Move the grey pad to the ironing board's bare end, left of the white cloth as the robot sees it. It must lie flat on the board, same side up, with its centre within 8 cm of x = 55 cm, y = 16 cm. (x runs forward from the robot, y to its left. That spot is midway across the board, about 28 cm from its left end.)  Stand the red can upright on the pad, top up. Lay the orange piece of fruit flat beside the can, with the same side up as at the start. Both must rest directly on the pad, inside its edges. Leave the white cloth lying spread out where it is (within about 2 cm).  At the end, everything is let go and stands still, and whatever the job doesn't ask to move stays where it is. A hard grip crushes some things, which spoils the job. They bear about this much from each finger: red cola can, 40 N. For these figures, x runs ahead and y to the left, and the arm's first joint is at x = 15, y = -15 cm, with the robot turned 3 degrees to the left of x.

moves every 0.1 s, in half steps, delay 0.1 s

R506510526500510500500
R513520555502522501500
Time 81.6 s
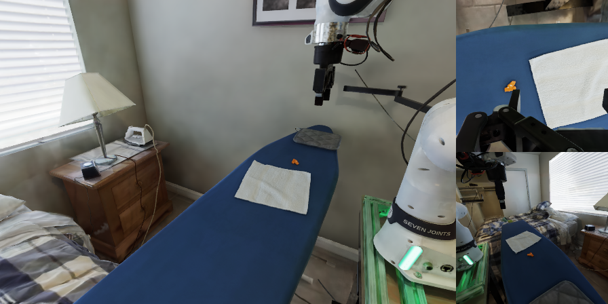C525 R571550426503600494444496417088e645472337

R517530580502530501500
R522536598502536501500
R523536606501538498500
R522532608502538497500
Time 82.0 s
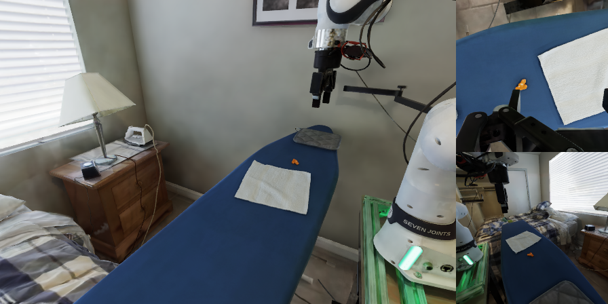C525 R574554434500600493434495425088e641470340

R519530609502538497500
R518530610502538497500
R518530610501538498500
R517530609501540498500
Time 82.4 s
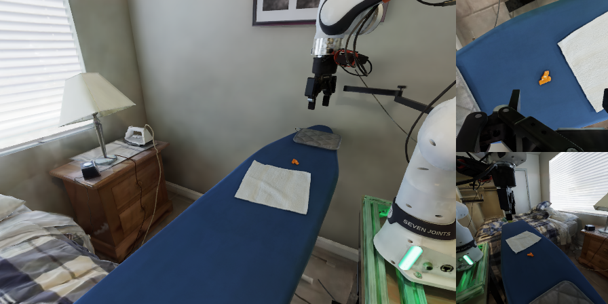C525 R577559447499600495422496438088e634466347

R517530609500540500500
R515530608500540500500
R515532608500540500500
R515532611500540500500
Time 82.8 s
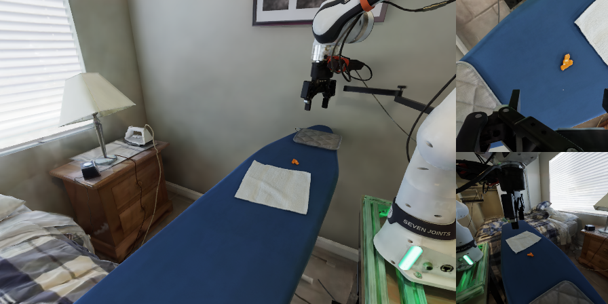C525 R581564461497600495412496454088e625464357

R515532611502540501500
R517532612502540501500
R517534612502540501500
R518534610501540498500
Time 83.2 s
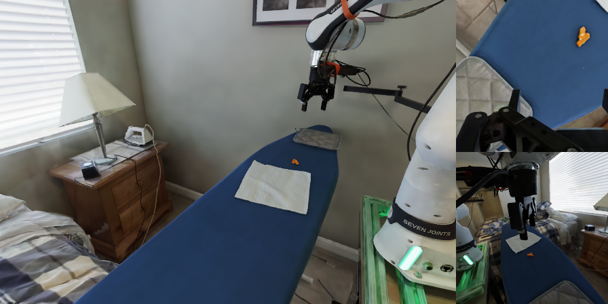C525 R583569474495600497405494471088e617464367

R517534612501538498500
R519534613501538498500
R518534615501538498500
R519534616501540498500
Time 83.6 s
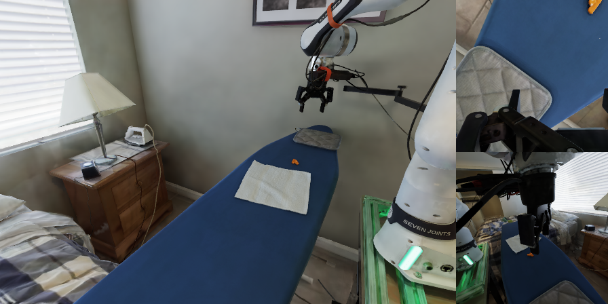C525 R586574487494600498401494489088e609466378

R519534616503540500500
R518534610503538500500
R514526588501528498500
R512522577501524498500
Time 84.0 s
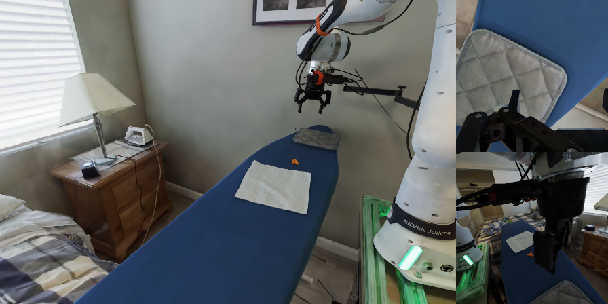C525 R589579500493600499400493506088e601470388

R508516569501522498500
R508512562502520501500
R507508556502518501500
R506508548502516501500
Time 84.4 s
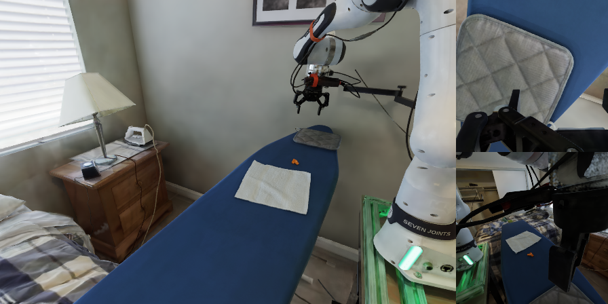C525 R591583509494600501402494516088e597474396

R505506542500514500500
R504504537500512500500
R503504534499512502500
R502504533499512502500
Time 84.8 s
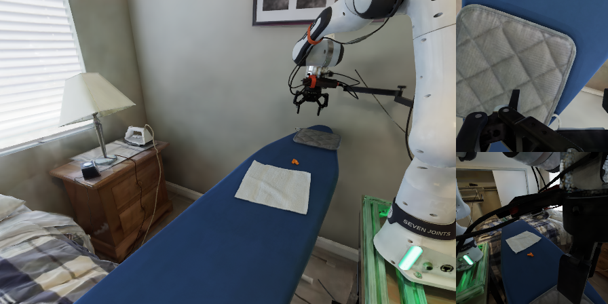C525 R592584512494600502402494521088e596476399

R503502531499510502500
R500500524499508502500
R500498517499506502500
R496498512
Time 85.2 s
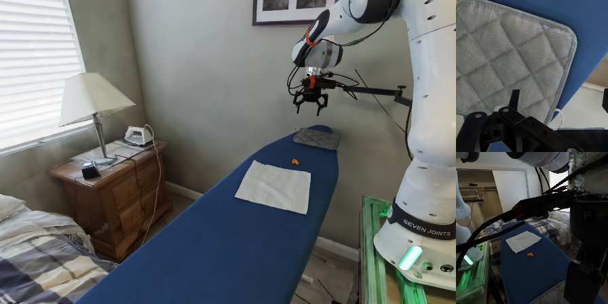C525 R593585515494600502403494524088e595478401

R496496509
R496496509
R496496509
R497496508
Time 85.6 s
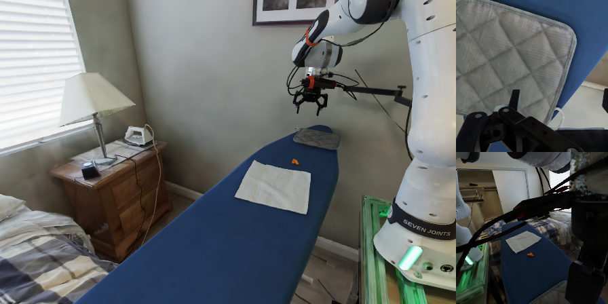C525 R592585516494600503403493525088e595478401

R499498504
hold
hold
hold
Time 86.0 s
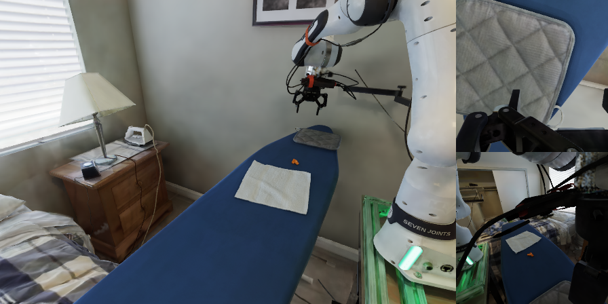C525 R592584517493600502404493526088e594479402

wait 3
R498528499
R496558499
R494586501
R497604505
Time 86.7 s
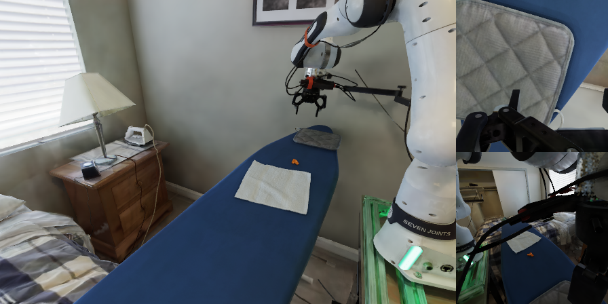C525 R591589516492600500404493527088e593481404

R497612508
R499606509504496498500
R501594508506496499500
R504580508506496499500
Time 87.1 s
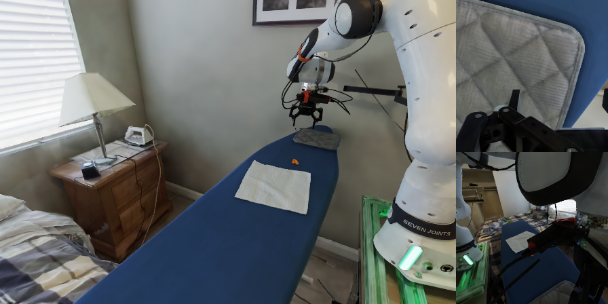C525 R590603516493600499404494528088e591486409

R504566508507496500500
R505556506507496500500
R505546506507494500500
R504536505507494497500
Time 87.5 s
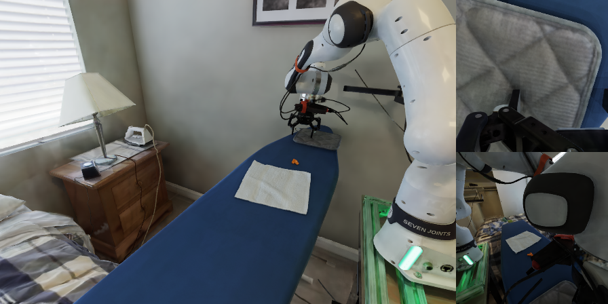C525 R590613516493600499404493528088e589490413

R495530507507494497500
R486530510507494497500
R465528512507494497500
R444528514506494499500
R426526515506496499500
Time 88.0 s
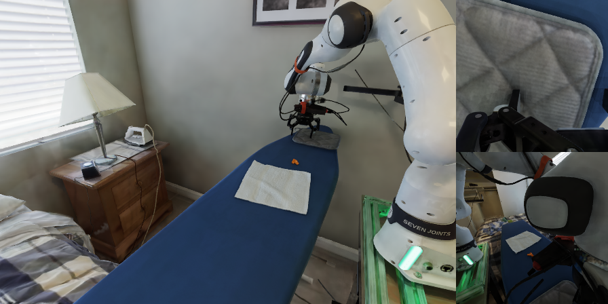C525 R588613517492600499404493528088e589491413

R418528513505498496500
R416528512505498496500
R414528511
R420528510
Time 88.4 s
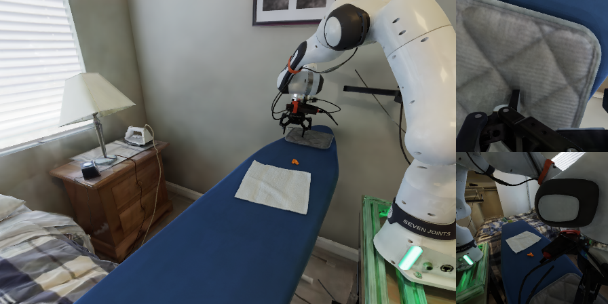C525 R578613519491600501404492527088e586492413

R431528508
R442528506
R460530501
R467530499
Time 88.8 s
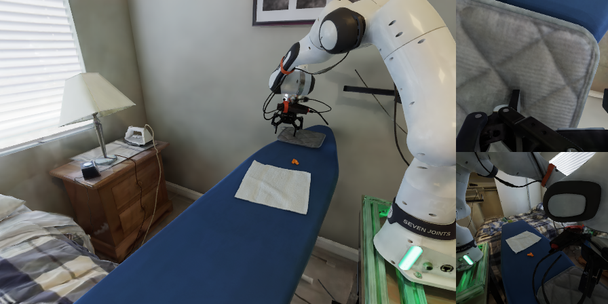C525 R569613521491600502404491527088e583494413

R471528497
R469526495
R467526494
R467526494
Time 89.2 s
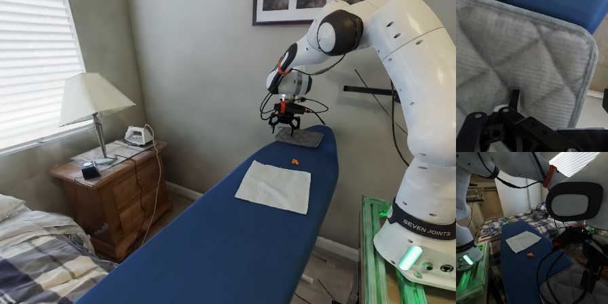C525 R566613522491600502404491527088e582495414

R467526494
R472526495
R477526494
R483526493
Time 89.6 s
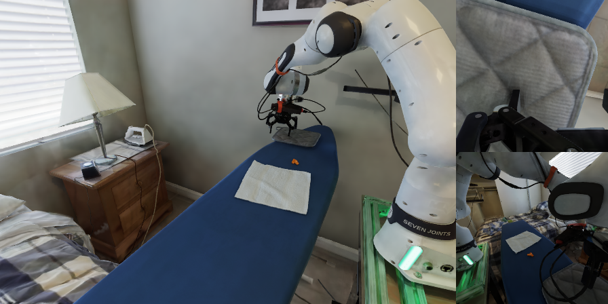C525 R563613522491600502404491527088e581495414

R489526492
R490526490
R490526490
R490526490
R491526491
R491526491
R491526491
R491526491
R491526491
R491526491
R491526491
R495506494
R498486496
R498482499497494483500
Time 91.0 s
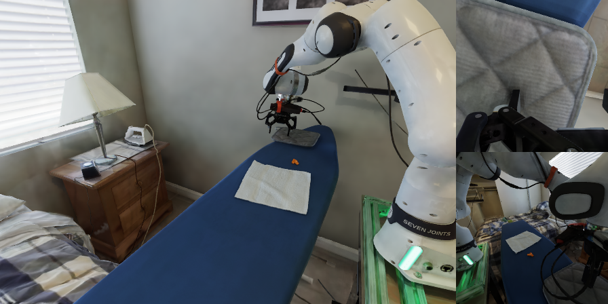C525 R562613522491600502404491527088e581496414

R502480501495492472500
R504484505494488459500
R505490511496484451500
R504496515496482446500
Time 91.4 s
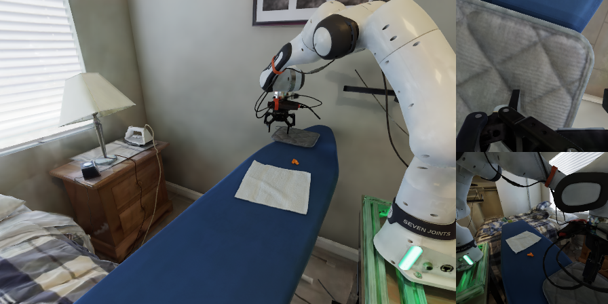C525 R561610521500600497403501523088e579497414

R505500521496482443500
R507500525497480442500
R509498528498480443500
R508498530501478442500
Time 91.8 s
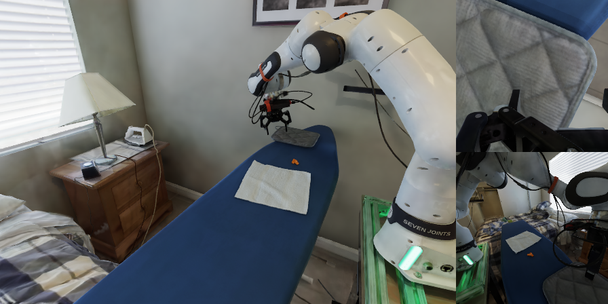C525 R561610521527596493405528513088e571506415

R508496530505474445500
R508496527506472446500
R506494526508468447500
R506492523509466448500
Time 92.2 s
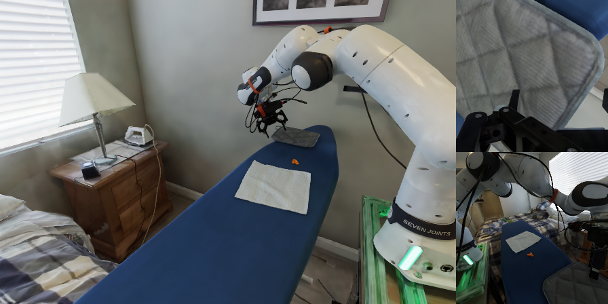C525 R561612522547588496412547503088e566515416

R504490522509466448500
R505488521509466448500
R505486521509466448500
R503484519508464450482
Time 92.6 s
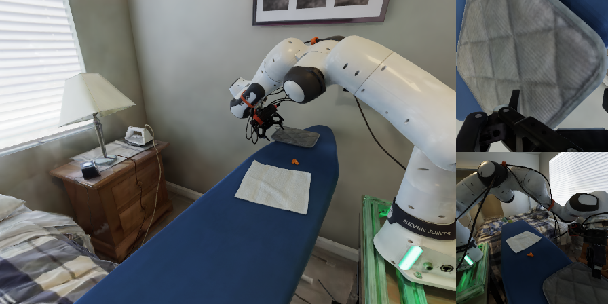C525 R562614523565576507425565492088e559521414

R502484521508464450482
R502482518506472463460
R500480517507480476460
R503476517505486486460
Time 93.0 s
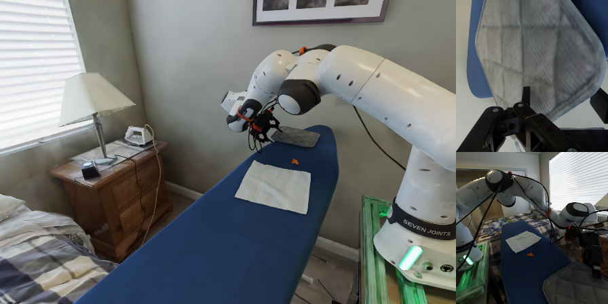C525 R562615524577562517440579485062e554527411

R502474518506490492460
R501476516503492495460
R498482513502492497461
R494492505501494498468
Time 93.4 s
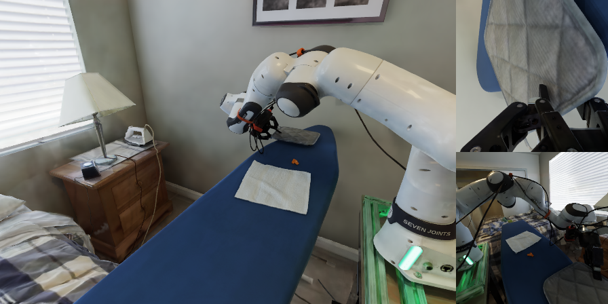C525 R563612526579557520445582486032e553528410

R493502503499494502469
R494506501499496502470
R494506501498496503471
R494506501498496503471
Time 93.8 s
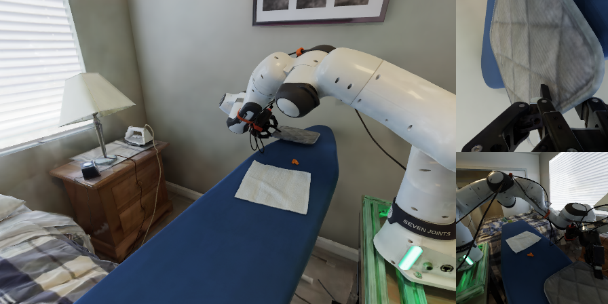C525 R563611526580556522446583485030e553528409

R494506501
R494506501
R496506499
R496506499
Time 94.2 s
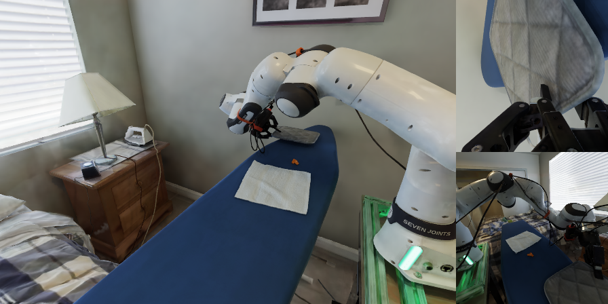C525 R563611526580556522446583484030e552527409

R502466501
R508428503
R511392495499502502490
R517370483501506498472
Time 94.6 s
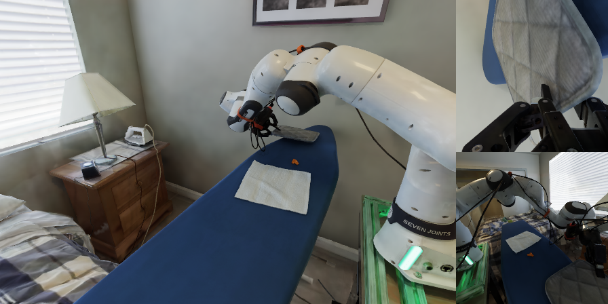C525 R562607527579557524446582484026e553525408

R519366459500510493476
R520370433500516486480
R516378407502522480485
R515384391503524475488
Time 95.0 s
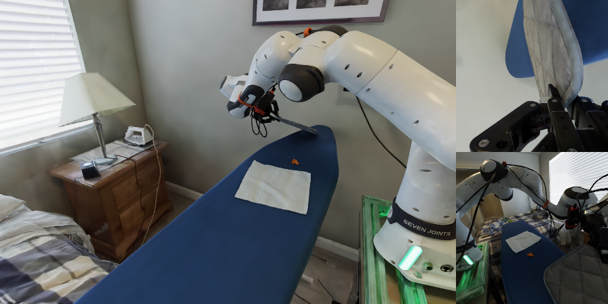C525 R563587525581554523448584485009e553515404

R516386382504528473491
R518384381508530471493
R523404411507524476494
R523426443508518481494
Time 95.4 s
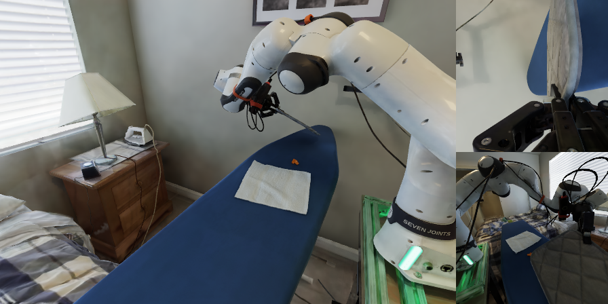C525 R562577513587547517455588488006e551510397

R526448467508514489494
R528458478507514490494
R527460482507514490494
R523460482507512490494
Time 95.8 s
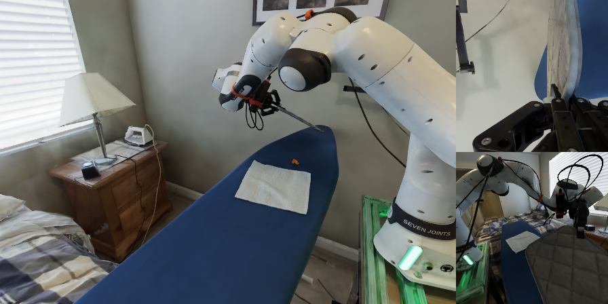C525 R563574509588544516457590489006e550508395

R516466484506510492494
R508474486503508495494
R501484491
R498494496
